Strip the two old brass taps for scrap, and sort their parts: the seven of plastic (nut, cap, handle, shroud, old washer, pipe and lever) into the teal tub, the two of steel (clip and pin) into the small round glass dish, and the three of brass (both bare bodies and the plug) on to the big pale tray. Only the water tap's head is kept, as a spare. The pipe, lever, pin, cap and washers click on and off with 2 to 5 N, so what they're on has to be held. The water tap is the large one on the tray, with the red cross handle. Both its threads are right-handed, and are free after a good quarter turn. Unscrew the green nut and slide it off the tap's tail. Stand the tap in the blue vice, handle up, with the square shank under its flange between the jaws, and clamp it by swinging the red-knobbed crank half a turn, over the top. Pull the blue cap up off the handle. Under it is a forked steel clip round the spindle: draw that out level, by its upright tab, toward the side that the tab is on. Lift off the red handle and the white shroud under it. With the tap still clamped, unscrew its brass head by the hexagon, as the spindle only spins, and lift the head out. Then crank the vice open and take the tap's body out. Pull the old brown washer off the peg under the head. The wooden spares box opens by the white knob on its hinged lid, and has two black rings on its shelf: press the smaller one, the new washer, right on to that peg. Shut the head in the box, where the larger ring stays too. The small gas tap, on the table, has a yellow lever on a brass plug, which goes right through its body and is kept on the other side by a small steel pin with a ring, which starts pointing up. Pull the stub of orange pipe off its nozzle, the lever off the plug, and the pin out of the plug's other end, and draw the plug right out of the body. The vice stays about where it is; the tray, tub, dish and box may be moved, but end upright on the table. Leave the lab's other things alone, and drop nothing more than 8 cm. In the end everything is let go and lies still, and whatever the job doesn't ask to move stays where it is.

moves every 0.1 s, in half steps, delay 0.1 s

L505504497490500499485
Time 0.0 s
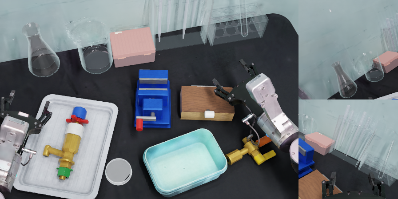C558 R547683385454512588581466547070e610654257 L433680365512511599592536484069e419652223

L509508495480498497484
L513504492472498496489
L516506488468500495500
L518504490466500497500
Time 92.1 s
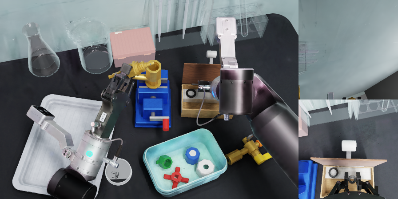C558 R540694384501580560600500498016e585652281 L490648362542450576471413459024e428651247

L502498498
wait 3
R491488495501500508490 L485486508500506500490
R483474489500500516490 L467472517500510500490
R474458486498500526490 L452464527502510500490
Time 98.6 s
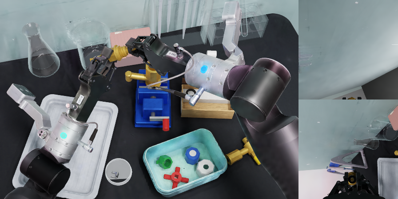C558 R492639369426532560534594493016e578659272 L481641367548450572467414462024e428651247

R494504497
R495504495
R495504495
R494502497
R494502497
R495502495
R501502496
R503500496
R503500496500500500516
R500500498500500500516
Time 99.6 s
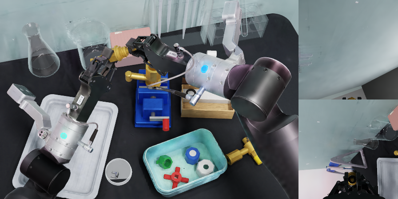C558 R493639369426532559535593493018e579658273 L482641367548450572467414462024e428651247

R500500498500500500513
L496500501
L496500501
L496500501
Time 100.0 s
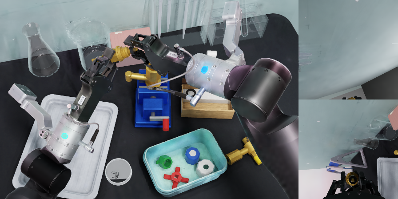C558 R493639369426532559535593493030e580659272 L482641366549450572467414462024e428651246

L496500501
R516494490 L492506499501494504490
R531488480 L489510494505488509490
R520510473495502509508 L488518488508482515490
R497536467489502519508 L486524486510478518490
R475560464487502522505 L484524486510478518490
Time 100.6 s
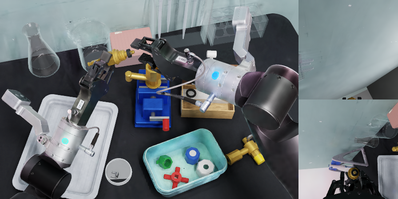C558 R495641364424529559529595490037e581661267 L479644365544450575481413454024e427652244

R470558471487502520500 L488522486510482518490
R471552476487500516500 L492516489508486513490
R476540482490500513500e505508477 L492518489506486513490
R482534485492502511500e511504483 L490520488506484515490
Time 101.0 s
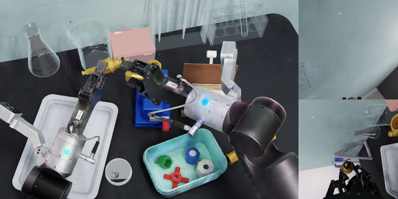C558 R490648359422524558517597483038e580664259 L477647363541450577495415447024e427653242

R486530488495500507500 L492518489506486513490
R491522493 L497512493503492507490
R496508497 L497514493503492507490
L495516493504490511490
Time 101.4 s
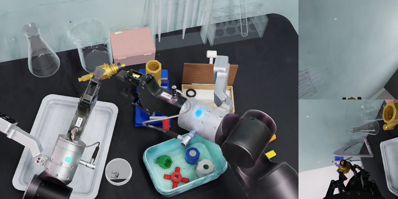C558 R488653357421522557513597480038e581665256 L475649361537450578506417444024e427654240

L493518491504488511490
L495514493505490509490
Re513496506 L497514493505490509490
Re515496508 L495514493504490511490
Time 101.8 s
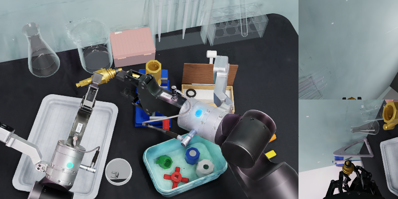C558 R487653357421522557512597480038e581665257 L474652360534449579518421441024e428655238

L497514493503492508490
L499510496
L500506498
L502504498
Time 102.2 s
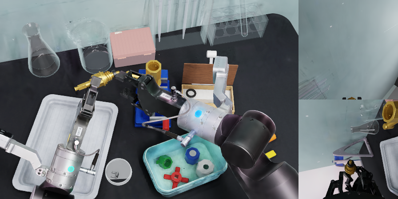C558 R488653357421522557513597480038e582664257 L473653359533449580523422441024e428655238

hold
hold
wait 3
R488504510
R477508519
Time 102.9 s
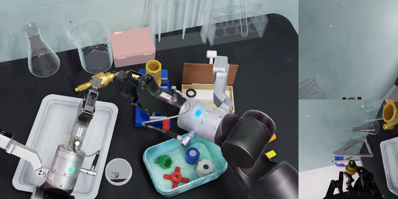C558 R487653358421522557513597480038e582664258 L473653359533450580523422441024e428655238

R480504513
R482502512
R482504513
R480506513e499492520
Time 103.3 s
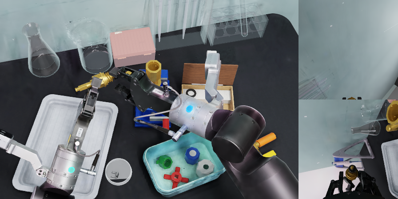C558 R484654361421522557513597480038e580664261 L473653359533450580523422441024e428655238

R485502508e505492519
R491504507
R491504509
R488506510
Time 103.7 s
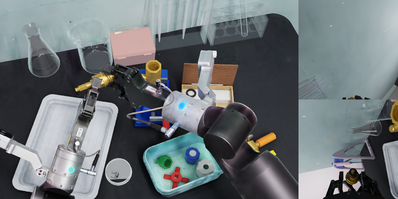C558 R481655363421522557513597480038e579663264 L473653359533450580523422441024e428655238

R487502508
R489502504
R493500503500498500473e507496509
R498502502500498500473e509496507
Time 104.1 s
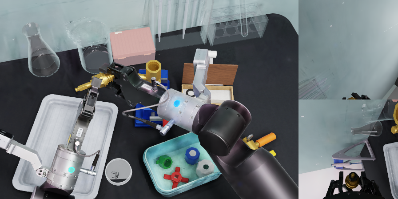C558 R479655364421522557512597480034e578662265 L473653359533450580523422441024e428655238

R502500502500500500482
R502500502500502500482
R502500502500502500482
hold
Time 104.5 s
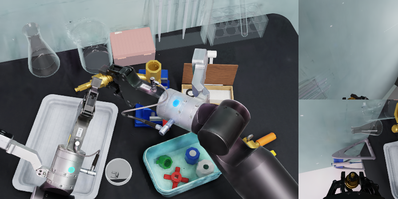C558 R479655364420522556513597480030e579662266 L473653359533450580523422441024e428655238

hold
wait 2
R502500500500500500514
R502500500500500500507
R502500500500500500505
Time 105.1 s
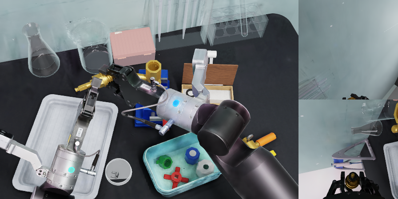C558 R479655364421522557512597480034e579662266 L473654359533450580523422441024e428655238

hold
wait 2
R501500496
R503498494
R503498496500500500474
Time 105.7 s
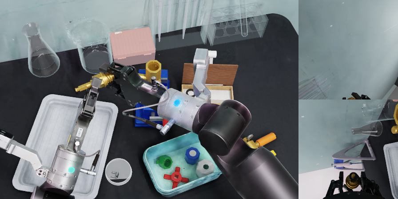C558 R479655364421522557512597480037e579662266 L473654359533450580523422441024e428655238

R502500498500500500474
R500500500500500500483
R500498500500500500488
R500498500500500500488
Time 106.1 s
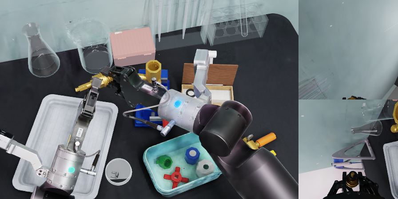C558 R479655363421522557513597480024e579662265 L473653359533449580523422441024e428655238

R500498500500500500488
R500500500
R500500500
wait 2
L500500500500500500518
L500500500500500500518
L500500500500500500514
hold
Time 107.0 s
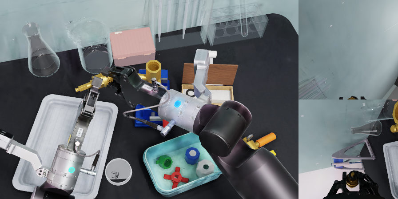C558 R479655363421522557513597480024e579662265 L473653359533449580523422441040e428655238

hold
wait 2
L491512478
L482526457
L495508455491498509490
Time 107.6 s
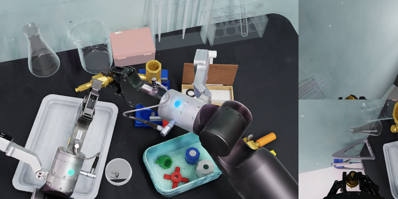C558 R479655363421522557513597480024e579662265 L472655355534449579523423441040e426655235

L517478464483494520490
L540492474482496526493
L549534481478496527500
R516504500503496492490e525492512 L552554487476496529500
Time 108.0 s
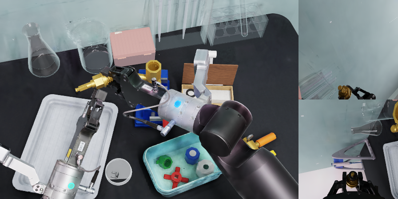C558 R479655363421522557513597480024e581661266 L478657351536468587539420454031e419652228

R531510498504490486490e538488516 L552552487476496529500
R551516499507486477490 L550550489478494529500
R561518499508484473490 L552548489478494527500
R568518502509482469490 L554548492478496527500
